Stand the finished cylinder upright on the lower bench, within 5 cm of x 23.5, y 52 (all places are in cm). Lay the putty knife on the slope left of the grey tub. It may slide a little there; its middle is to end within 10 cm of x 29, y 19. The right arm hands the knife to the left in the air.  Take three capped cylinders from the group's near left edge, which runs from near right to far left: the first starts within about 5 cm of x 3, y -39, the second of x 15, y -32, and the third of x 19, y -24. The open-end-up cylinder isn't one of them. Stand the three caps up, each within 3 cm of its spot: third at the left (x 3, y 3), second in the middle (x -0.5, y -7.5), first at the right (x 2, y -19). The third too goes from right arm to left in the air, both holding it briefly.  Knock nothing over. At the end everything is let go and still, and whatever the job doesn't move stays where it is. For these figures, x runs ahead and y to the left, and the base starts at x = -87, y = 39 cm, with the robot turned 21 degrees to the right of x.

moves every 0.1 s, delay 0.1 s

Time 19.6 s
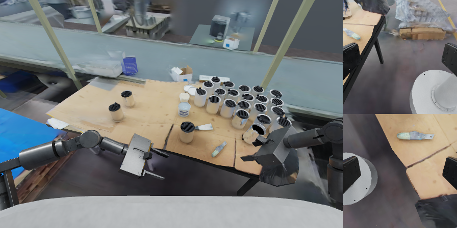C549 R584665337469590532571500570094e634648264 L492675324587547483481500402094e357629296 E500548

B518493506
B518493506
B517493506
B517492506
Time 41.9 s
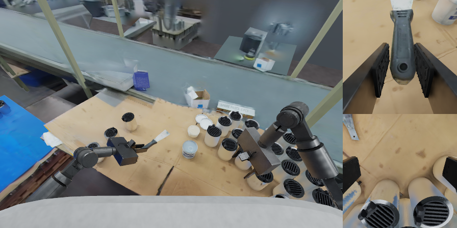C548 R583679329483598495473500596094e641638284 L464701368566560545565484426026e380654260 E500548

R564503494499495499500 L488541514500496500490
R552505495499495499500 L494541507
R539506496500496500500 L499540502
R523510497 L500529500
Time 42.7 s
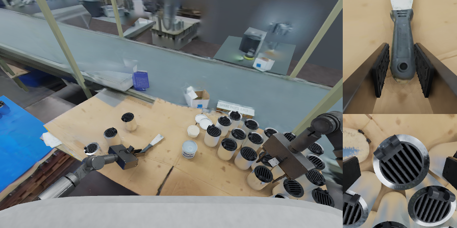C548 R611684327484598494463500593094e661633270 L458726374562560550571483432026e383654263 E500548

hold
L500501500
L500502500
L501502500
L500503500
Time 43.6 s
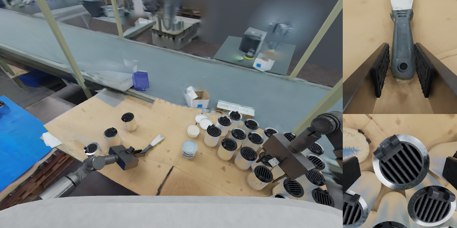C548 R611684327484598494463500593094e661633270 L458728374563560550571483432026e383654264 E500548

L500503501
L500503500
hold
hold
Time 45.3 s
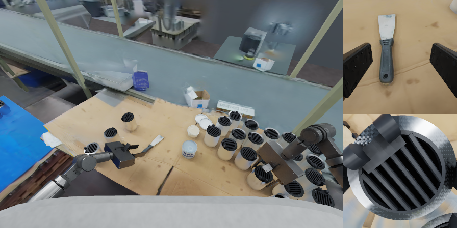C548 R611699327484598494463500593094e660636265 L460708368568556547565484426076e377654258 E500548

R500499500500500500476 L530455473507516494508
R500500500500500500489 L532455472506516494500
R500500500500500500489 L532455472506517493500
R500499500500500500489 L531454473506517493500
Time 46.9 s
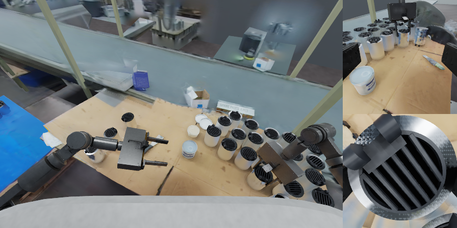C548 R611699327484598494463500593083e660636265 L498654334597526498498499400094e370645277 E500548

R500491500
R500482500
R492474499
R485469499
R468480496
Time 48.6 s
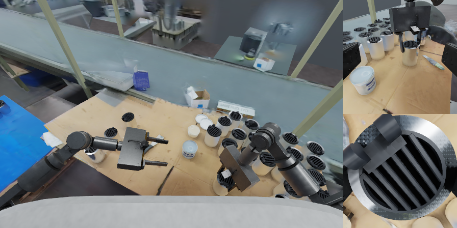C548 R565698320484598493464501593083e630647276 L498654334597526498498500400094e370645277 E500548

hold
hold
hold
R500499500500500500514
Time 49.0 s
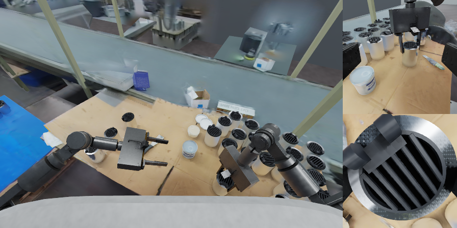C548 R564699320484598494463500593083e630647276 L498654334597526498498500400094e370645277 E500548

R500500500500500500513
hold
hold
hold
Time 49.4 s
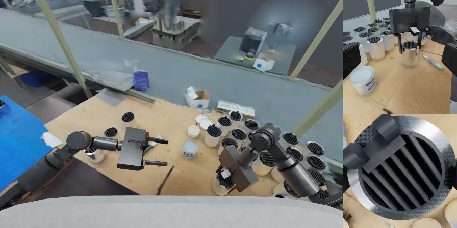C548 R564699320484598494463500593095e630647276 L498654334597526498498500400094e370645277 E500548

hold
R500491500
R500482500
R500469500
R500457500
R504463505
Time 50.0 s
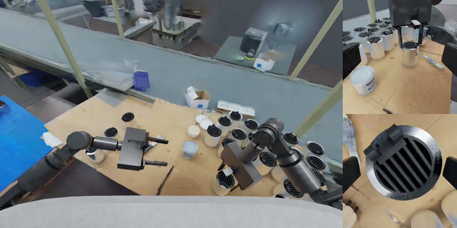C548 R565689320484598493464501593095e630645280 L498654334597526498498500400094e370645277 E500548

R508474509
R520487519500502500500
R531497529500503500500
R541501536500504500500
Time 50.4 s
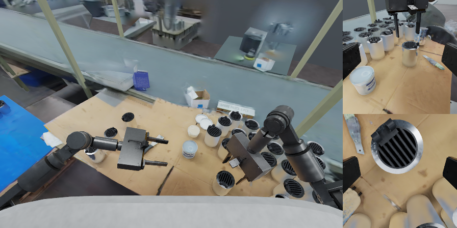C548 R571680325484598493464500593095e632641286 L498654334597526498498500400094e370645277 E500548

R546502540501505500500
R547502541501505500500
R546502541500504500500
R539501535500504500500
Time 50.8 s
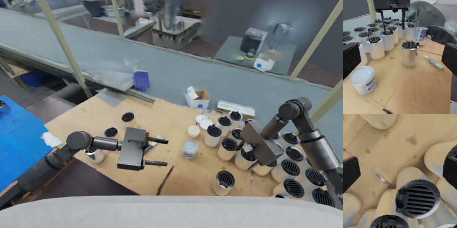C548 R588681340483598495469500595095e641636288 L498654334597526498498500400094e370645277 E500548

R531501528500504500500
R519506516
R508511507
R503507502
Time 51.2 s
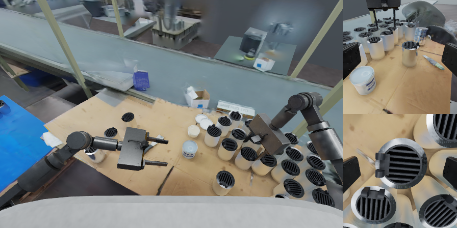C548 R601683353483598496474499597095e646631291 L498654334597526498498500400094e370645277 E500548

hold
hold
hold
R500506500
R500513500
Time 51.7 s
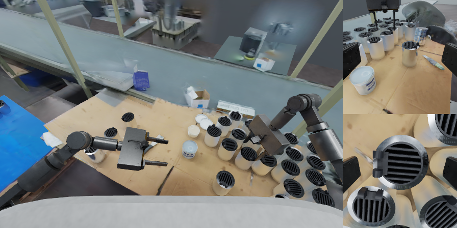C548 R602685353483598496474499597095e646631290 L498654334597526498498500400094e370645277 E500548

R500519500
R500522499
R500522499
R500522499
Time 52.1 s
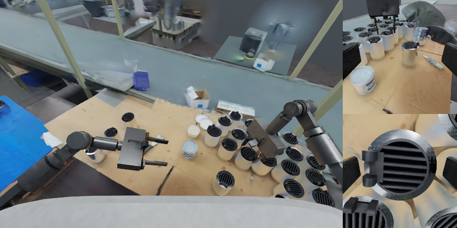C548 R602693353483598496474499597095e646633288 L498654334597526498498500400094e370645277 E500548

R500517500
R500511500
R500505500
hold
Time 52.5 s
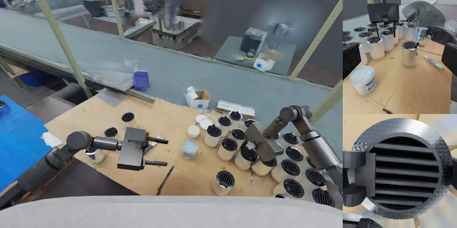C548 R602699353483598496474499597095e645635286 L498654334597526498498500400094e370645277 E500548

R500500500500500500476
R500500500500500500476
R500499500500500500488
R500499500500500500488
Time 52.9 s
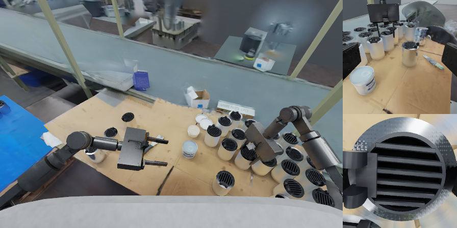C548 R602700353483598496474499597083e645635286 L498654334597526498498500400094e370645277 E500548

R500500500500500500488
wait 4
R499490499
R499481499
R498464498
R497449498
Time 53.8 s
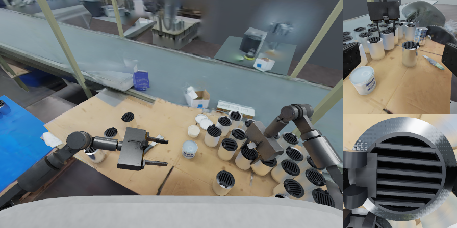C548 R601694352483598495474500597083e645634288 L498654334597526498498500400094e370645277 E500548

R496441498
R496438496
R486452491
R476467486
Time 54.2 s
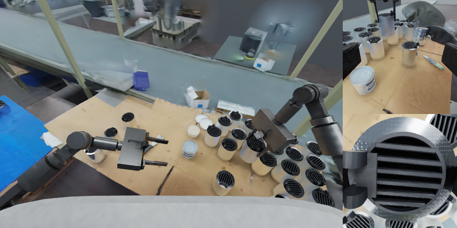C548 R599670350483598496474500597083e645629295 L498654334597526498498500400094e370645277 E500548

R461483477
R449494471
R444498468
R443499466
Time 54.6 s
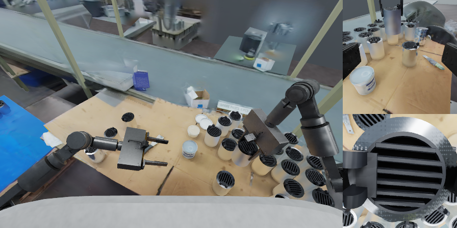C548 R581663340483598496475500597083e635631298 L498654334597526498498500400094e370645277 E500548

R443499466
R443499466
R443499466
R443498466
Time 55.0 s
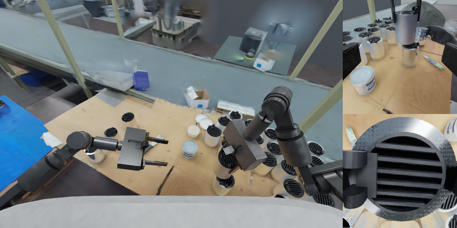C548 R557663326483598496475499597083e617637297 L498654334597526498498500400094e370645277 E500548

R451505471e465505497
R460512476e476505495
R477531486
R489546494
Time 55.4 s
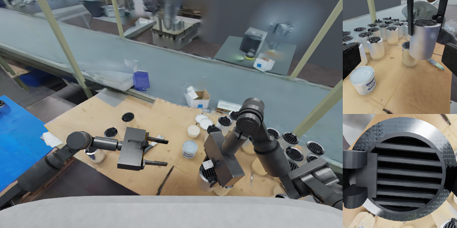C548 R538667314482598496474499597083e604641294 L498654334597526498498500400094e370645277 E500548

R497556497
R500560498
R502546499
R501532499
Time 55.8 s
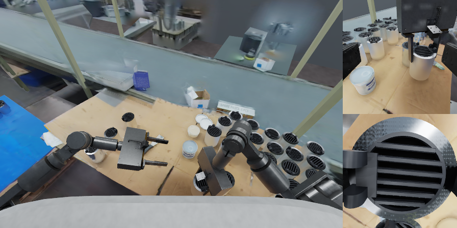C548 R536690313483598496474500596083e609648284 L498654334597526498498500400094e370645277 E500548

R500520500
R500513499
R500506500
hold
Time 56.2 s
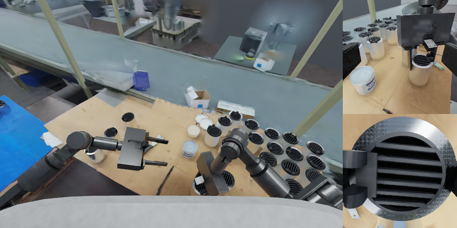C548 R536699313483598496474500597083e611649280 L498654334597526498498500400094e370645277 E500548

hold
hold
R500500500500500500514
R500500499500500500513
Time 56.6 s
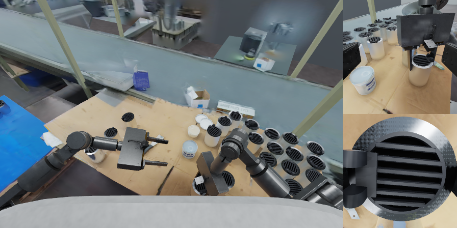C548 R536699313483598496474500597087e611650280 L498654334597526498498500400094e370645277 E500548

hold
hold
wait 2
R500490500
R500481500
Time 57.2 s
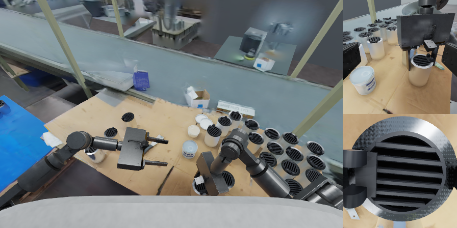C548 R536698313483598496474500597095e611649281 L498654334597526498498500400094e370645277 E500548

R500467501
R500455501
R505463507
R509476513
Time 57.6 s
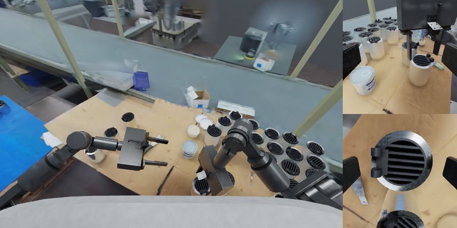C548 R536684313483598496474500597095e609646286 L498654334597526498498500400094e370645277 E500548

R521489527500503500500
R531498539500504500500
R538501546500504500500
R542502550500505499500
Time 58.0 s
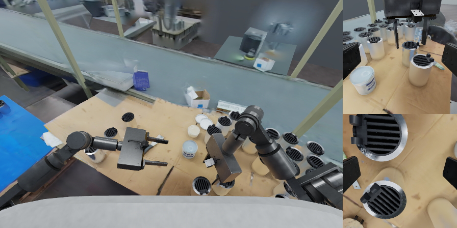C548 R547680326483598496477500597095e614642292 L498654334597526498498500400094e370645277 E500548

R543501551500505499500
R542501551500505500500
R542501551500505500500
R542501551500505500500
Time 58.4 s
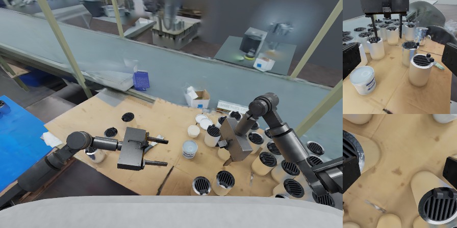C548 R565681348483599497484500599095e625635298 L498654334597526498498500400094e370645277 E500548

R535500543500505500500
R529501535500504500500
R518506522
R508511510
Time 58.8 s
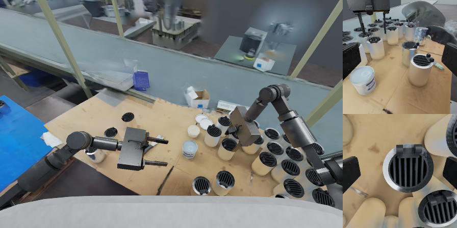C548 R579682365483598498490500599095e629629304 L498654334597526498498500400094e370645277 E500548

R503507503e495504497
Re495503498
hold
hold
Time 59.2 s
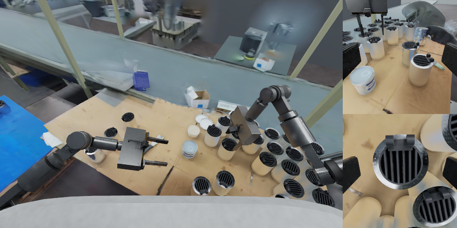C548 R580684367483598499490500599095e629629303 L498654334597526498498500400094e370645277 E500548

hold
R499506499
R499513499
R500519499
R501522500
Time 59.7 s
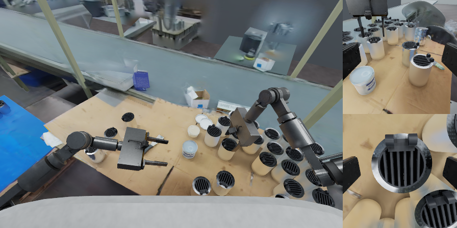C548 R580688367482598498490500599095e628630302 L498654334597526498498500400094e370645277 E500548

R500522500
R500521499
R500516499
R500511500
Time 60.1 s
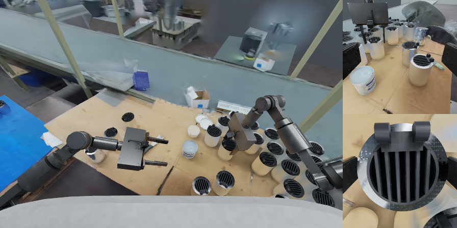C548 R580697367482598498490500599095e628633300 L498654334597526498498500400094e370645277 E500548

R499505500
hold
R500500500500501500476
R500500500500501500476
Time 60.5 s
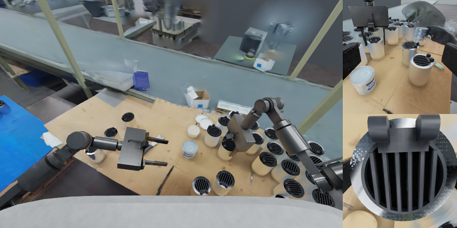C548 R580700367482598498490500600089e627633299 L498654334597526498498500400094e370645277 E500548

R500499501500500500488
R500499500500500500489
R500500500500500500489
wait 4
R499490500
R499481499
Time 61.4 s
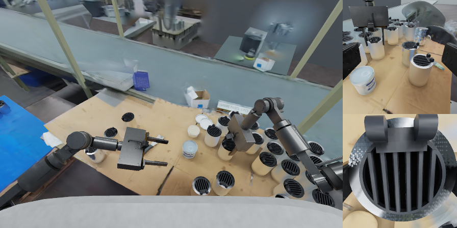C548 R580699366483598498490500600083e627633300 L498654334597526498498500400094e370645277 E500548

R499464498
R497448498
R495441498
R494439496
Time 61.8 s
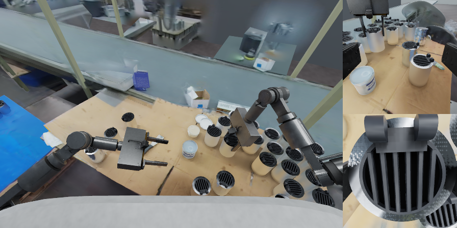C548 R579683365483599498491501600083e628629303 L498654334597526498498500400094e370645277 E500548

R484453491501501500490
R474469486e477500506
R458486478500502500490e465510500
R446497471500503500490
